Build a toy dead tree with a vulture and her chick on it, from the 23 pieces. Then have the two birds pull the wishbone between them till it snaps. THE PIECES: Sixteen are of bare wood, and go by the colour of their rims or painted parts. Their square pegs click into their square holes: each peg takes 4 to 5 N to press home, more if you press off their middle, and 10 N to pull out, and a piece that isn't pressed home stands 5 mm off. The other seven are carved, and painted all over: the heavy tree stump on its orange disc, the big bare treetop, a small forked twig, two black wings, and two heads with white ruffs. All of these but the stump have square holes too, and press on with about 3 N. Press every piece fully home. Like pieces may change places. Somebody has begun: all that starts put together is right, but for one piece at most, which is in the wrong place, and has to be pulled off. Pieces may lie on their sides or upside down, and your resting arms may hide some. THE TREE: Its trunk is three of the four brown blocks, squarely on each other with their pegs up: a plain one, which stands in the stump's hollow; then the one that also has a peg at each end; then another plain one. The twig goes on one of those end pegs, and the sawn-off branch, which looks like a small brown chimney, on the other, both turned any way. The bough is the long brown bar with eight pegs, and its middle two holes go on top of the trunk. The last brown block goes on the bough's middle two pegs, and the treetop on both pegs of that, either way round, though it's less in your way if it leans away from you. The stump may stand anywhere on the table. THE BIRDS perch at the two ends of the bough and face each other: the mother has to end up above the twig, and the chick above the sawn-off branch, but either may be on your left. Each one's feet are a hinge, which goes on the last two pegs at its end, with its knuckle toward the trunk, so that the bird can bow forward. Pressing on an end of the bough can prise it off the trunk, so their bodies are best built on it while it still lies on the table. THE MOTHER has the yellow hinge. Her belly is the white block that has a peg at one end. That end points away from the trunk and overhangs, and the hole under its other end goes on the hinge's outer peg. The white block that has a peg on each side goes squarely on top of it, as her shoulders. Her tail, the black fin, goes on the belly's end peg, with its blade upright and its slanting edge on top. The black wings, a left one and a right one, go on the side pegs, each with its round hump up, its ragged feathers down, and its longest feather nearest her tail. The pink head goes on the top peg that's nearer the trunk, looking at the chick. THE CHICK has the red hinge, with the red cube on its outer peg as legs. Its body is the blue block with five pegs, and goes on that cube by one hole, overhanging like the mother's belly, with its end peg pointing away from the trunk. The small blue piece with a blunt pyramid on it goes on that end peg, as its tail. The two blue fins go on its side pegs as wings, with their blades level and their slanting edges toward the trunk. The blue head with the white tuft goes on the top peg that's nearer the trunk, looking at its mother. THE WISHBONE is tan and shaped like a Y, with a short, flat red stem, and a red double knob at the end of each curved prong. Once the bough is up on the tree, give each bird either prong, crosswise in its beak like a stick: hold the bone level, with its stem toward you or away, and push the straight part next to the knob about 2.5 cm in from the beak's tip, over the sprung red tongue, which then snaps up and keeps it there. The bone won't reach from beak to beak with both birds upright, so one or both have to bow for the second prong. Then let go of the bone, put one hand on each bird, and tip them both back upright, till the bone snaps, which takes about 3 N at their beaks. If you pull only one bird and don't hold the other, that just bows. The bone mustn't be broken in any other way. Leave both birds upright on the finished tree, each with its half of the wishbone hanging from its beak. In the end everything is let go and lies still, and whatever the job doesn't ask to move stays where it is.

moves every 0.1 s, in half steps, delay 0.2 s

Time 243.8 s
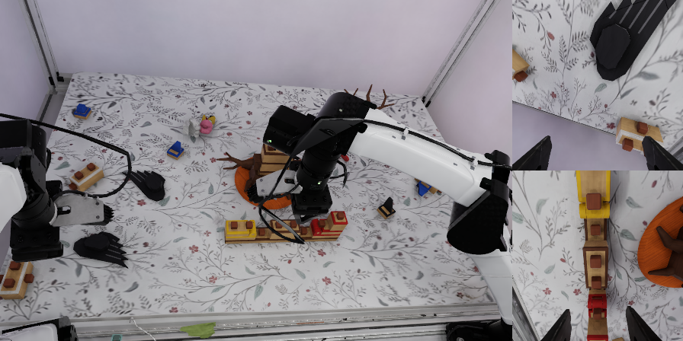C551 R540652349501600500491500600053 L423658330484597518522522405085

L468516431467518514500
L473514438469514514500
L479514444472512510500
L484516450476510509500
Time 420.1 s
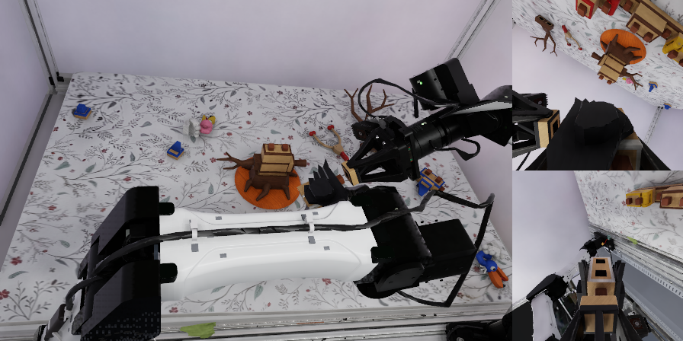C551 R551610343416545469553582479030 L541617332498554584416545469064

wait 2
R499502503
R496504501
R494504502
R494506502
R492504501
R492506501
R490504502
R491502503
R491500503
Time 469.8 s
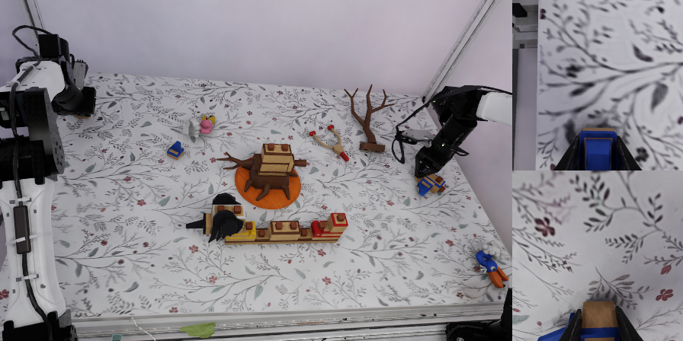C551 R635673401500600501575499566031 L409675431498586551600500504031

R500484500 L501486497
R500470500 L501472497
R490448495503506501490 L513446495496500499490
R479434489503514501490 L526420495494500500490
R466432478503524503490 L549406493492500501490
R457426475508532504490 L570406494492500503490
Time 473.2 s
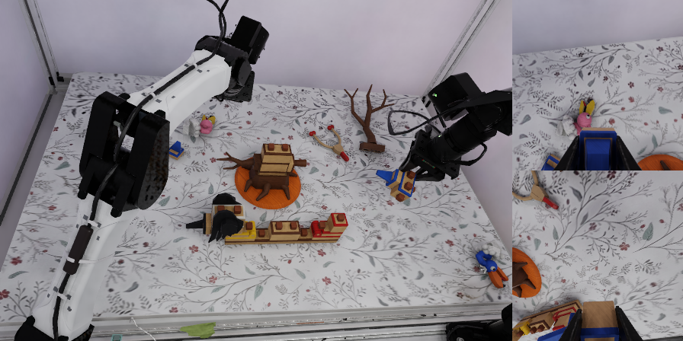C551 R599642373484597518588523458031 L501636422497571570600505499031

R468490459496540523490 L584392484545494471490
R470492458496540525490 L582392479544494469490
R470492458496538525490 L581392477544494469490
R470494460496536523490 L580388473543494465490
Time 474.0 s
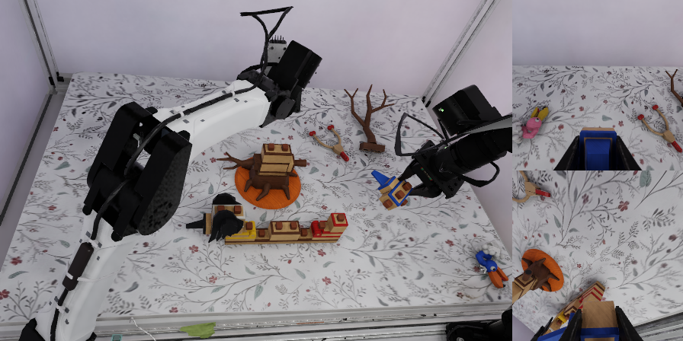C551 R593639361475595521565532432031 L527625412509551585599488497031

R470498471497518514490 L567396450536496459490
R478502480498512511490 L565398444535496455490
R486504486499510509490 L562398441534496453490
R493504494500506506490 L560400437533496452490
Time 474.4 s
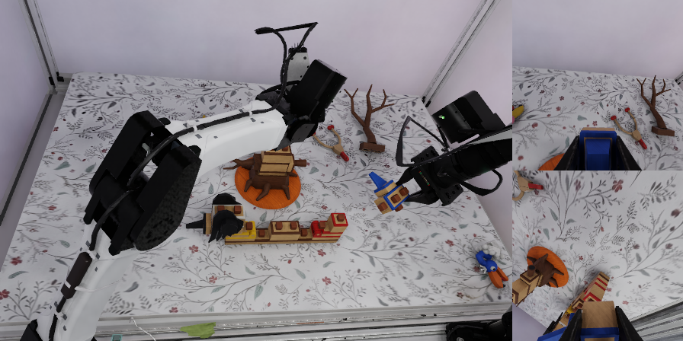C551 R589638357472594521557534425031 L539620404516540590597476494031

R495504493502504506490 L556404433533496450490
R493504494502502506490 L553408429530498449490
R493502494502502506490 L548412427528498447490
R494502496 L545416424525498446490
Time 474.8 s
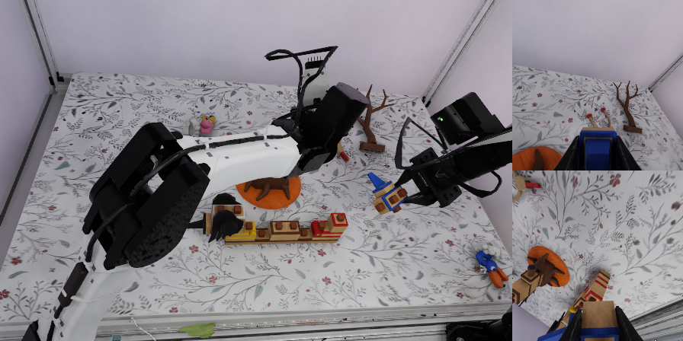C551 R589638357472594521555534423031 L549617394522529593592463489031

R495500498 L541420421524498444490
R496500499 L536424419522500445490
L532432418520500444490
L525438416517500443490
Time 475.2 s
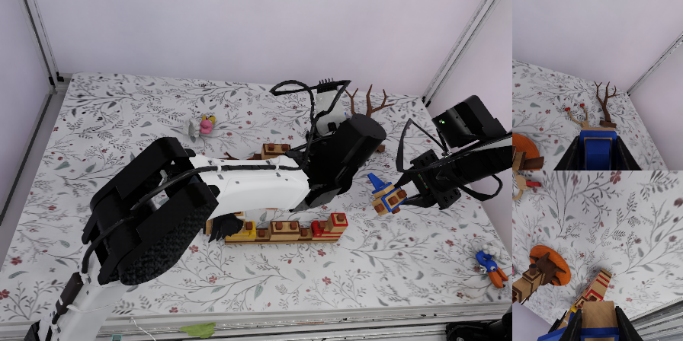C551 R588638356470593522553536423031 L557615381528518594585450484031

L523442417515500441490
L516454415513502442490
L512464417512502445490
L508472418510502445490
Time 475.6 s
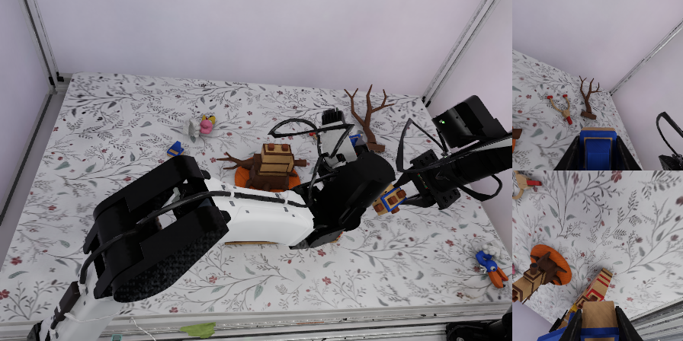C551 R588638356470593522553536423031 L562617368533509594575437480031

L504480424509502448490
L503490427507502449490
L500508430504502452490
L496522431502504454490
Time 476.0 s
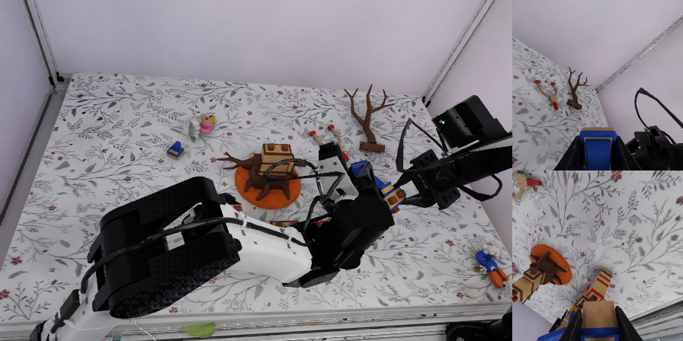C551 R588638356470593522553536423031 L564620355537501593562425476031

L494538432499504458490
L492546433498506460490
L495524453499502468490
L506520464498504467490
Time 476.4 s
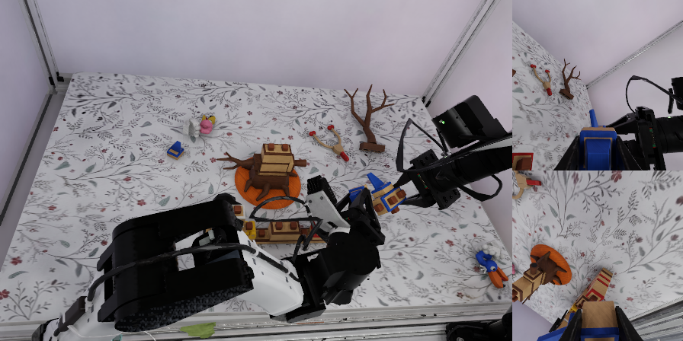C551 R588638356470593522553536423031 L562626344539494592549417474031

L514518474498504467490
L517526477499504468490
L524522489498504477490
L529504502500502483490
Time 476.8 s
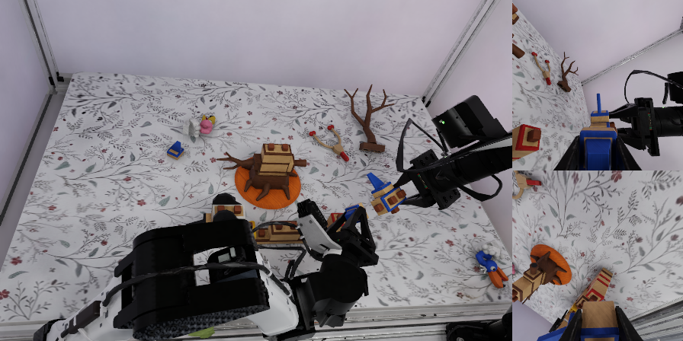C551 R588638356470593522553536423031 L562632339539491591538411475031

L531484514501500485490
L533476515501500485490
L529482515500500489490
L525490516500500494490
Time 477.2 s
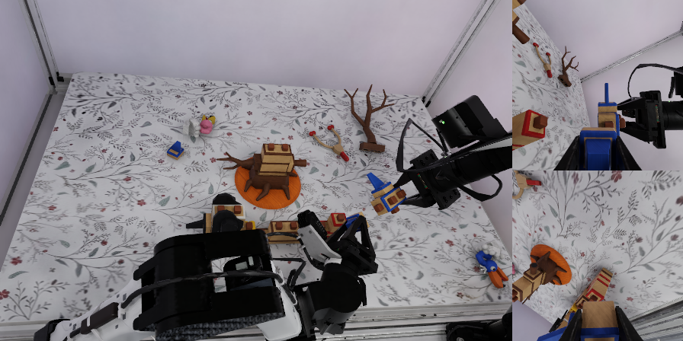C551 R588638356470593522553536423031 L564636338540490591534409475031

L525494516
L526498514
L526498512
L525500510
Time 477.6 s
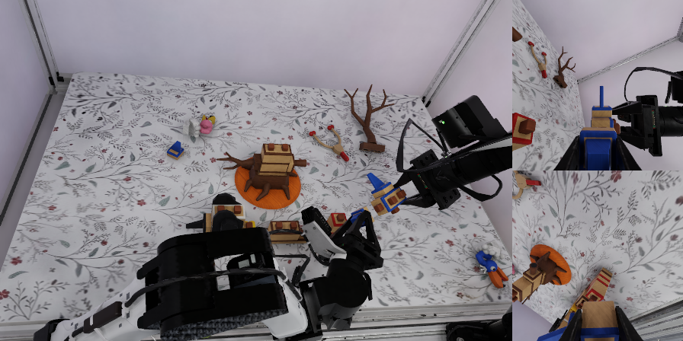C551 R588638356470593522553536423031 L566634340539488591531408475031

L524498508
L522498509
L522498507
L521496505
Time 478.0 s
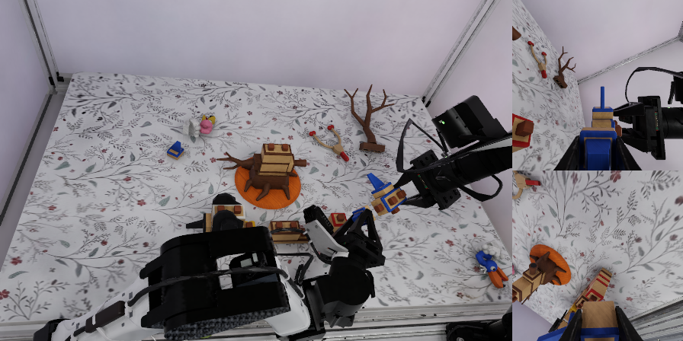C551 R588638356470593522553536423031 L567635341538488592531408476031

L521496505
L521496505
L520496503
L518498502
L511500500
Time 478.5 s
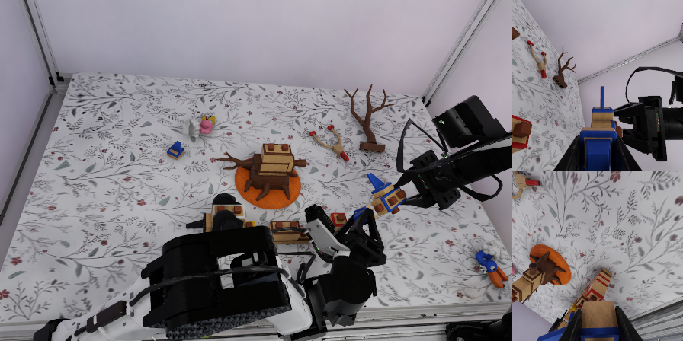C551 R588638356470593522553536423031 L568635342538488592531408476031

L504500501
hold
hold
hold
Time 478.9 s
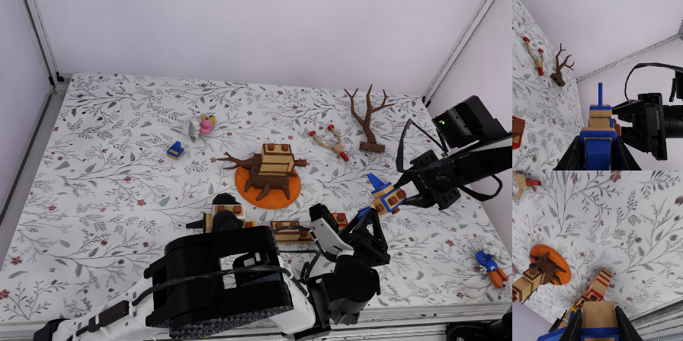C551 R588638356470593522553536423031 L570635342539488591530408475031

hold
L503498501
L506496504
L508496505
L509500507499500503490
L509504507
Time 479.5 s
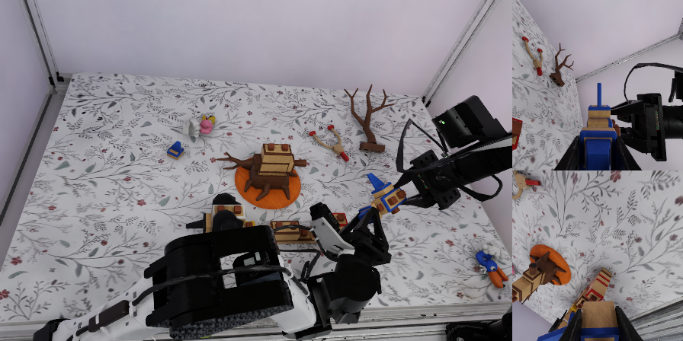C551 R588638356470593522553536423031 L570634342539488591530408475031

L509506507
L508506505
L505506502
L503506501
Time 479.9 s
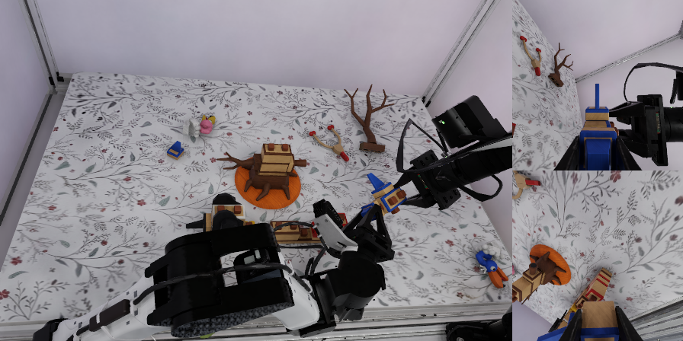C551 R588638356470593522553536423031 L571634343539488591530408475031

L503504501
hold
hold
hold
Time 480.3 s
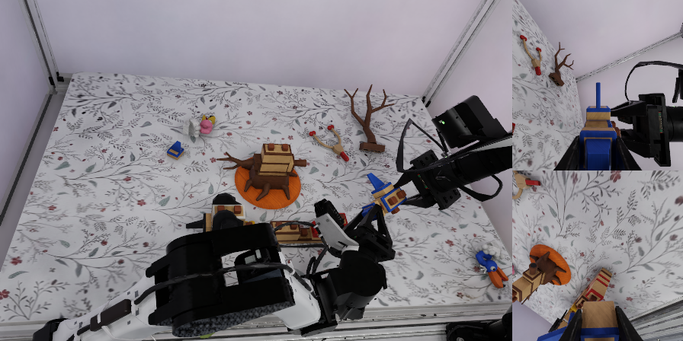C551 R588638356470593522553536423031 L572634344540489591531408475031

hold
L503500501
hold
hold
hold
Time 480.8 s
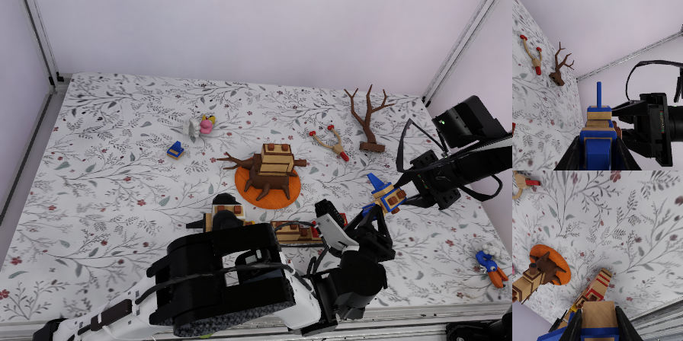C551 R588638356470593522553536423031 L572634344540489591531408475031

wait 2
L501500502
hold
L503500503
L506502504
L505502502
L503502503
hold
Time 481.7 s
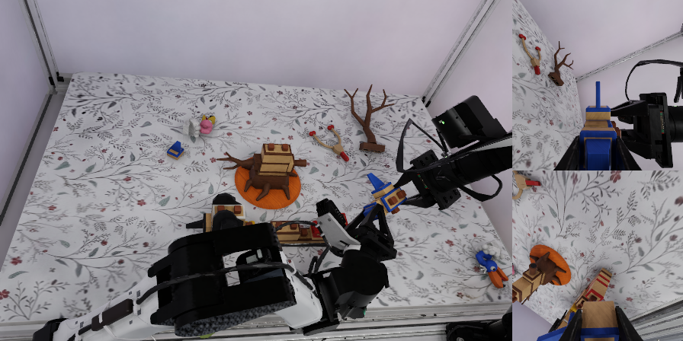C551 R588638356470593522553536423031 L573634344540489591531408475031

hold
R492498495499498503490 L508504505
R485496488496494506490 L517506513501504502490
R470492475490490514490 L524508513499506504490
R452488462485484523490 L526510512500510506490
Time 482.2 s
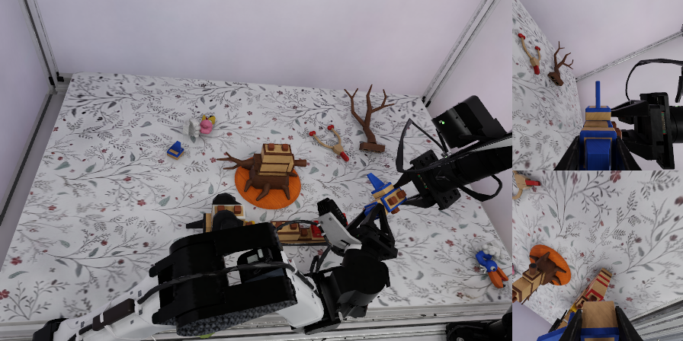C551 R588638356470593522553536423031 L574634345540489591531408475031

R442482451481480530490 L530512506500508506490
R429478439477474536490 L537514503499508504490
R429478441478474534490 L532512505495510510490
R427478440479474535490 L525508506492514518490
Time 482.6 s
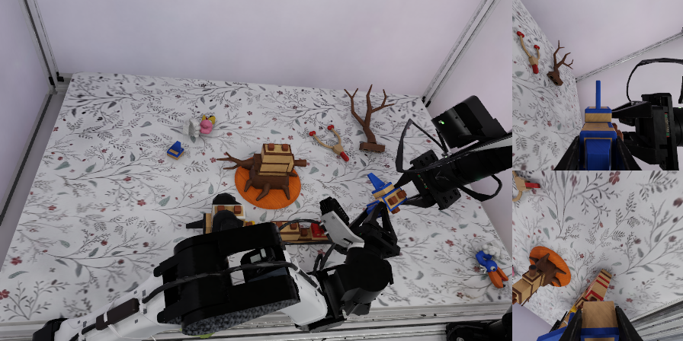C551 R589639356471593522553535423031 L575635346539489591530408476031

R424478438479476535490 L519508506499522520490
R422476439480476537490 L515508507506528521490
R422474439480474537490 L518510502512524515490
R422474439480472537490 L521514499514520510490
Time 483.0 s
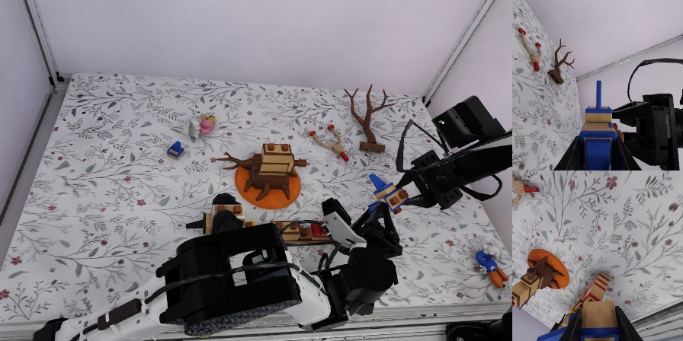C551 R590639356472593522553534422031 L576635346539490592529407477031

R423476436479472535490 L524512496509514512490
R423476436479472535490 L526510495500512513490
R442482451484478527490 L519506493499508515490
R455486463489484521490 L512502491498506513490
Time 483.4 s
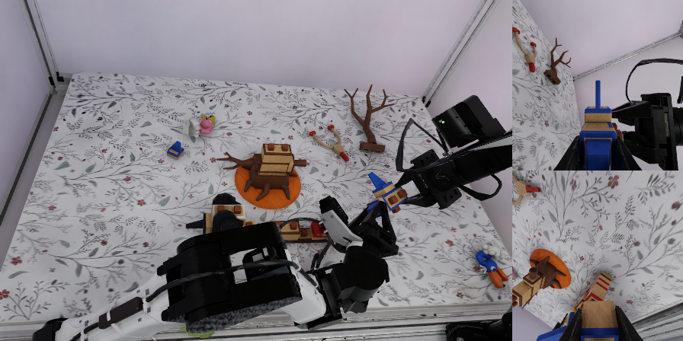C551 R589639357472593523552535422031 L576635347541487590528407474031

R464488473492488518490 L507498491500504511490
R467490474491488516490 L507498489500504511490
R474492482494492513490 L500496487500500511490
R480492486495494510490 L494496485499498509490
R486494490498496507490 L489496483497496510490
R489496493499496504490 L486494484498494511490
R495496498501498502490 L481494483497492510490
R495496498 L481494488498498507490
R497496499 L480494492501502504490
R497496499 L485494493500502506490
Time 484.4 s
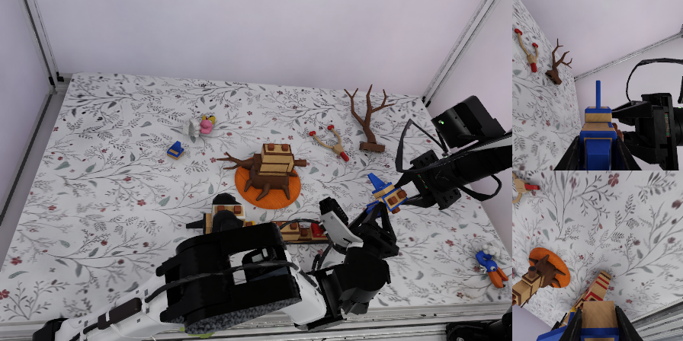C551 R589639356471593522553535423031 L575635346540488591528407475031

R498496501 L492496490500498506490
R501496502 L494496489500498506490
R501496502 L494496489500498506490
L493494492500498506490
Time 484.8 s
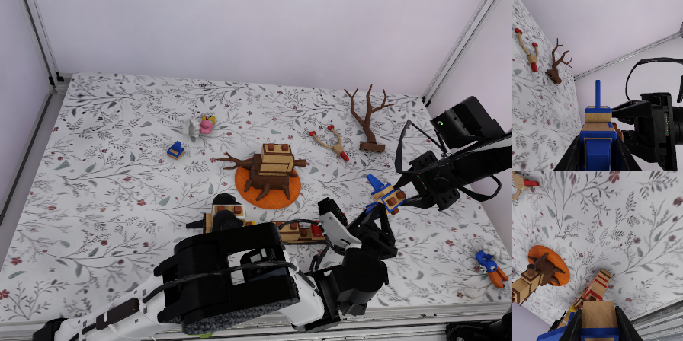C551 R588639356471593522554535423031 L575635345541488590528407475031

R501496502 L493494492500498506490
L493494492500498506490
L493496494500496506490
L492496495500496506490
L494496496
L495498498
R503498503 L497498497
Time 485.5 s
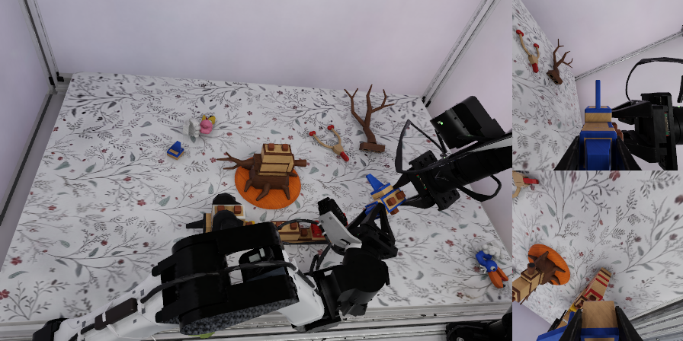C551 R587639355470593521554535423031 L574635345541489591530408475031

R505498502
R505498502
R505500502
R505500502
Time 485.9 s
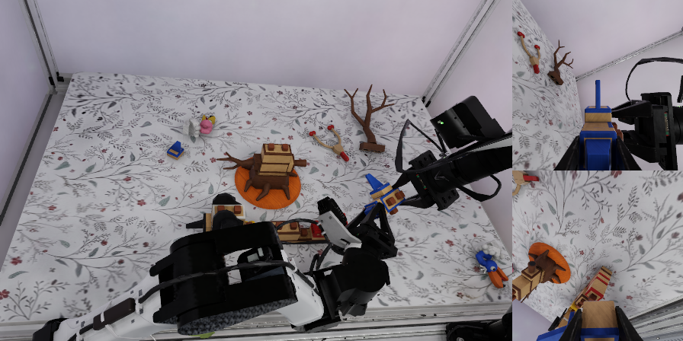C551 R587639355469593521553536423031 L574635345540489591531408475031

R505500502
R505500502
R505500502 L499502503500500500524
R505500502 L498502507500498500524
R505500502 L498500507499500498523
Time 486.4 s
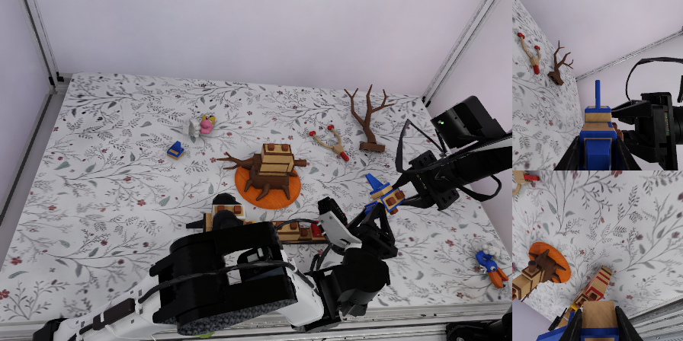C551 R587638355469593521554536423031 L574634345540489591531408475031

L503494508497502492500
R493496498498500507490 L500494489498504490500
R491496499498500507490 L497494474498504488500
R491496499498498507490 L485494448498504488500
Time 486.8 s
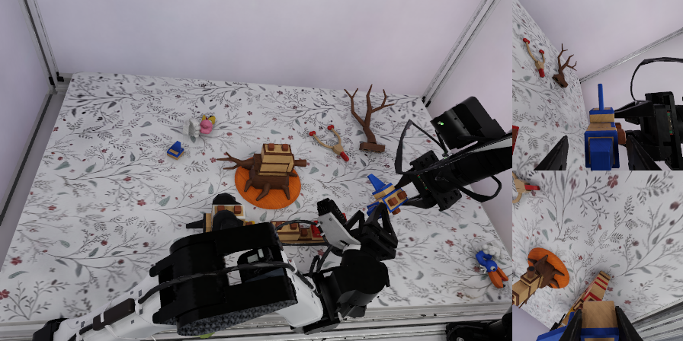C551 R589639356473593523554535423031 L573636345539491592536410475054

R490498497498498507490 L478484429498504484500
R491498499 L481472447499502479500
R491498499 L456440461495498481500
R494500500 L433418473491494488500
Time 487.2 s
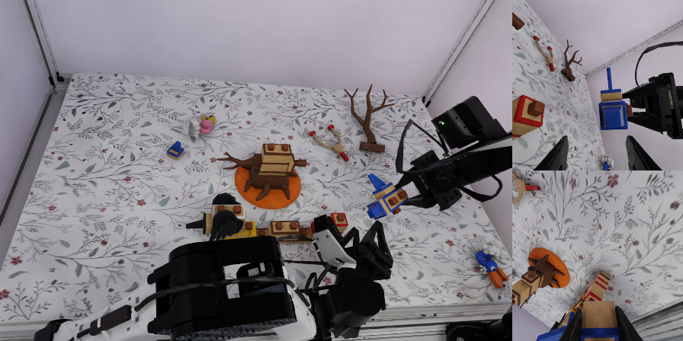C551 R589639356472593523553535423031 L571640336541494591541412475054

R496500501 L399402492489490498500
L391392506485488499500
L400422517484488504500
L410464527483488511500
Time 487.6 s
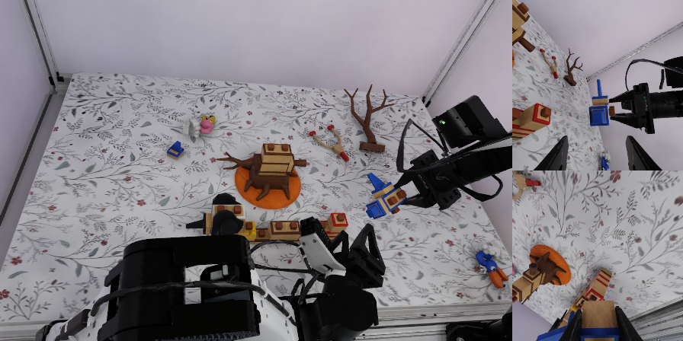C551 R588638356470593522553536423031 L559629330539496592545413477054

L422498531481490518500
R502504499 L424516549479486525500
R502504499 L426514559479486523500
R502504499 L433512563480486520500
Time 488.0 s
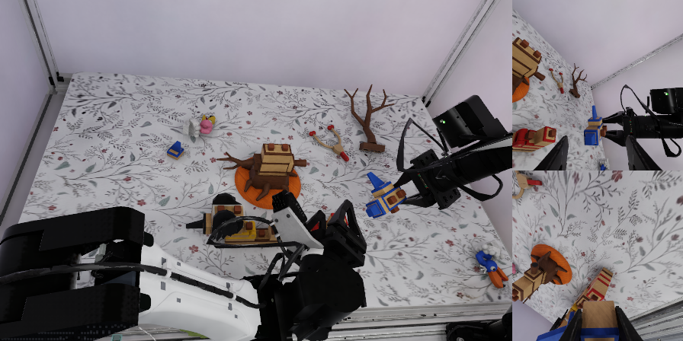C551 R588638356469592523553536423031 L544617331534502594551416484054

R502504499 L440518569477486519500
R502504499 L448522572475486520500
R502504499 L455518576475486518500
R501504497 L459506581475486513500
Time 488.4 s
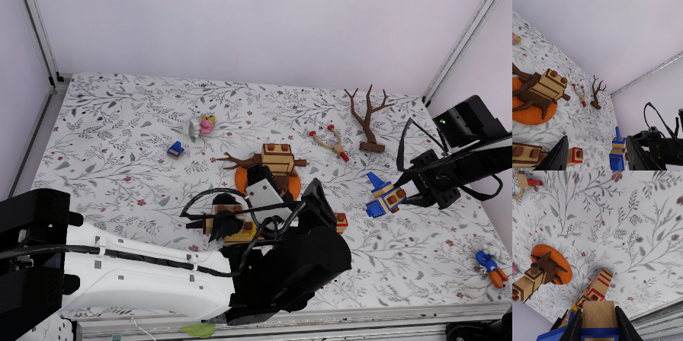C551 R588638356469592523553536423031 L532617340524513596565424495054

R502504499 L462500582474486510500
R502504499 L462500582473484508500
R502504499 L460504583472484504500
R502504499 L460512583470484505500
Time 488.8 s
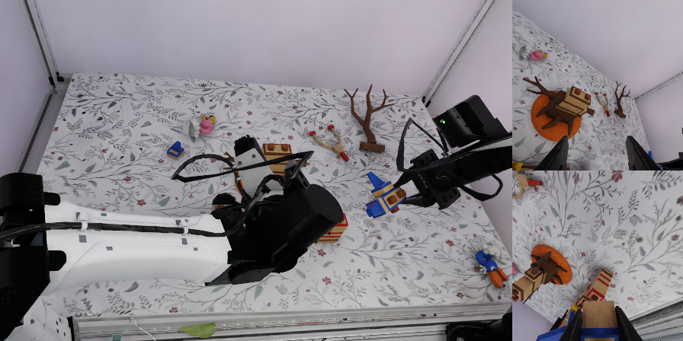C551 R588638356469592523553536423031 L523618352512526596575435508054

L461524585468484505500
L458530583468482505500
L456532582467482503500
L454530579467480502500
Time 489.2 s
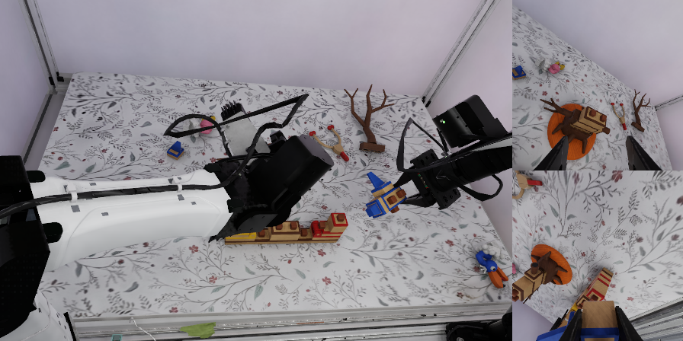C551 R588638356469592523553536423031 L515617365502537593579443521054

L450530578465478498500
L447530577464478496500
L446534569466478495500
L443540566466474493500
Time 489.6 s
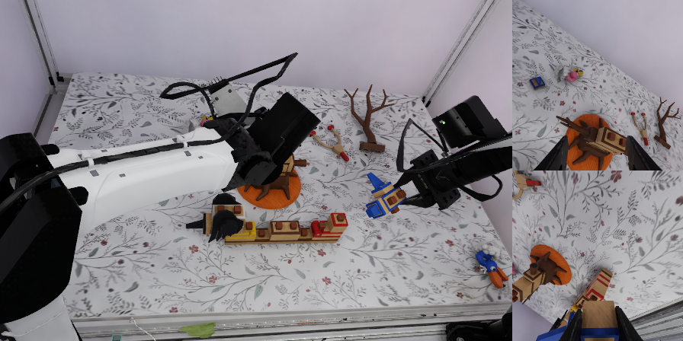C551 R588638356469593522553536423031 L506619376490549586580453536054

L442544562464472494500
L450542555467474491500
L445548554465470492500
L442556551462468490500
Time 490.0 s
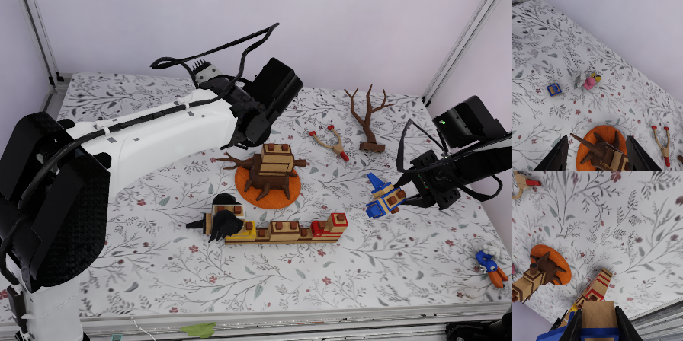C551 R588638356469593522553536423031 L497622386480561576578463550054

L456550542471470489500
L456566537467466491500
L459578532465464492500
L471564532473468491500
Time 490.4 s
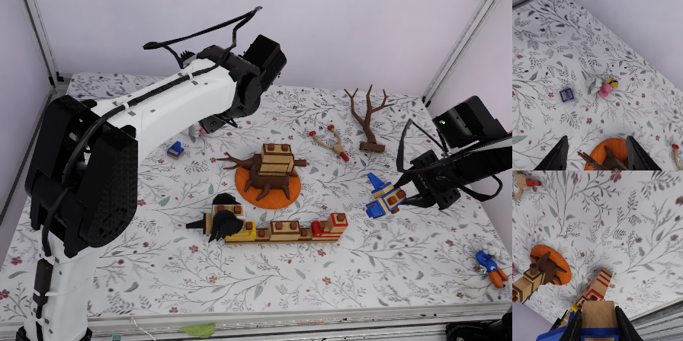C551 R588638356469593522553536423031 L489628394472572564573473563054

L474582522472466493500
L473592514471462496500
L481588518475462494500
L474602512475460496500
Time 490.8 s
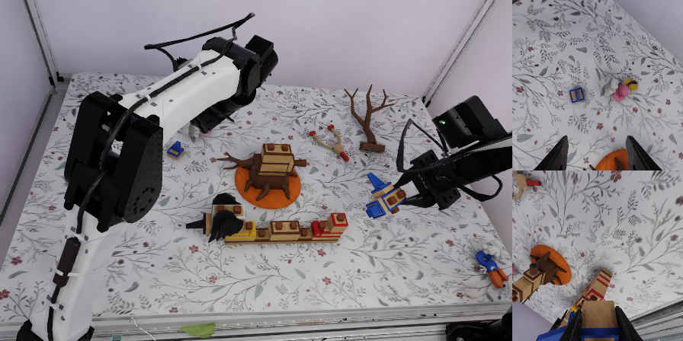C551 R588638356469593522553536423031 L486637398465580550567484573054

L463608499474460499500
L459600494477460500500
L464576496484464497500
L464564496489468498500
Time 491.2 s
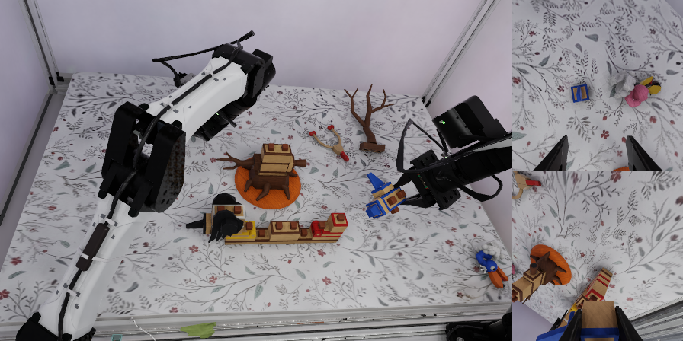C551 R588638356469593522553536423031 L485650401459584536559494581054

L464554496492472496500
L464548500496474495500
L467548503498476494500
L469552503498476494500
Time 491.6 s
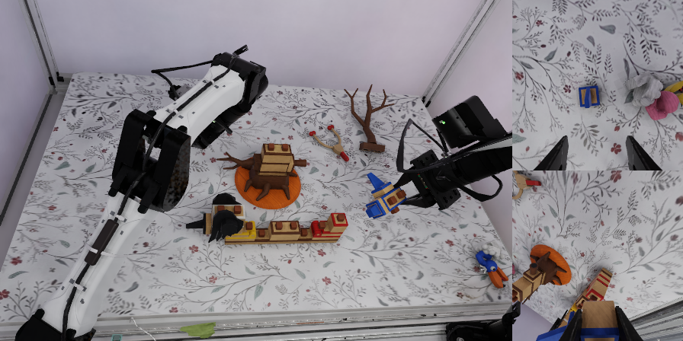C551 R588638356469593522553536423031 L481657401455585527553501585054

L477544506502478495500
L480538509504480494500
L479536508506480493500
L476534509506480493500
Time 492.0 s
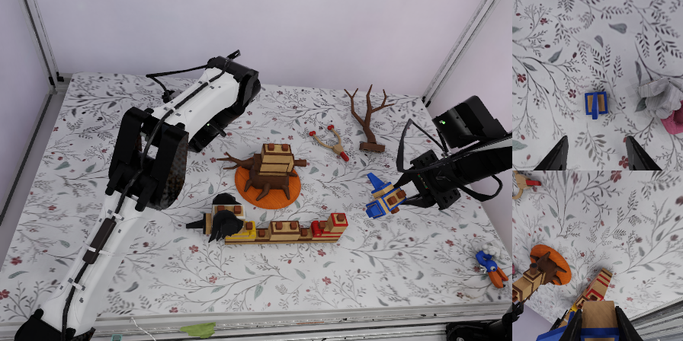C551 R588638356469593522553536423031 L478662400454586523551505586054

L474526512508482493500
L478506516511482490500
L485496518513482489500
L492486518513484489500
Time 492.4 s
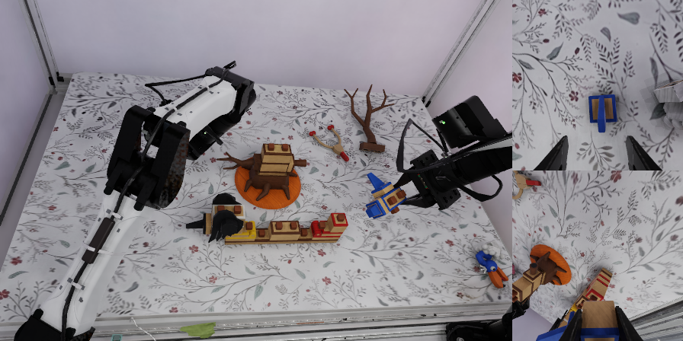C551 R588638356469593522553536423031 L476668399452586520550508586054

L493484515514484491500
L494484513512484491500
L494484513512484491500
L493484511512486491500
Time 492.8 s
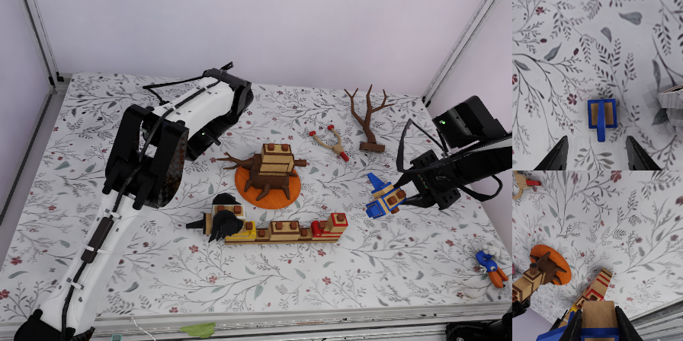C551 R588638356469593522553536423031 L475669400453586520549507587054

L495486510510488492500
L498488507509492495500
L501496504
L502506499
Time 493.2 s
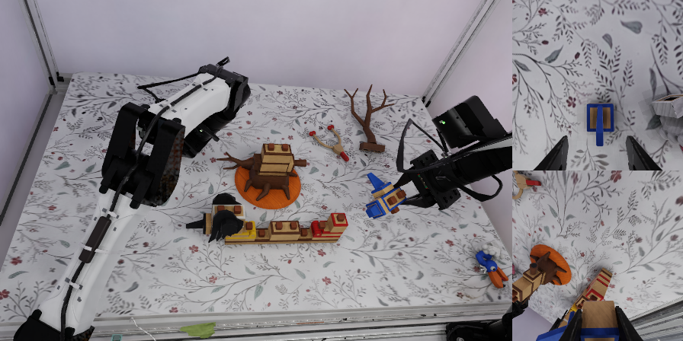C551 R588638356469593522553536423031 L474667401454586521545502589054

L501510497
L501508497
L501510496
L501508496
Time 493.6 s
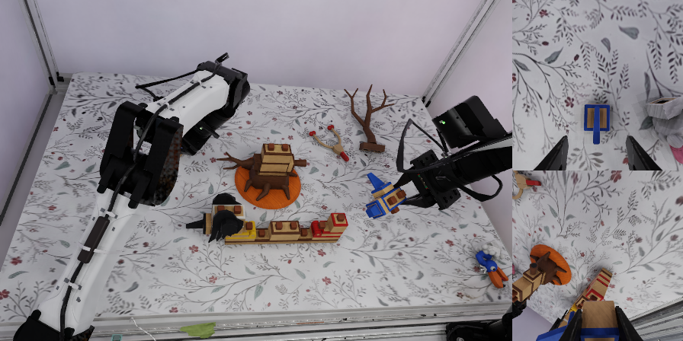C551 R588638356469593522553536423031 L474666402455586522543499590054

L499508496
L499508496
L497508497
L499508496
L497514497496502501487
L497518497498502501487
L493520498498502501491
L495516504
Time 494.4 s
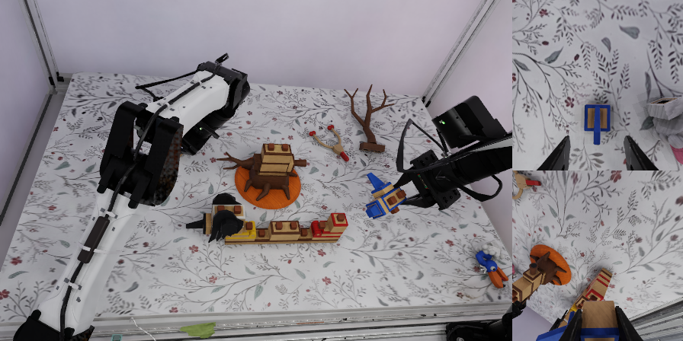C551 R588638356470593522553536423031 L474666401455586522543500590046

L496504512
L495502515
L491504512
L489506510
